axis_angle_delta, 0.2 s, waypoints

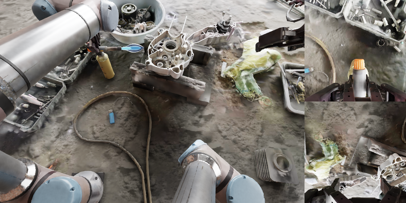R 381 -340 437, 49 2 -87, -2 100 1, 88. L 595 246 208, -1 1 -100, 100 1 -1, 26. Camera 73 1 744, 42 -1 -91, -1 -100 1

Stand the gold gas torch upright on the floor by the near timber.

left position: 0.0 0.0 3.5; rotation: -0.34 -0.94 -0.01 0.2; gripper: 0.0
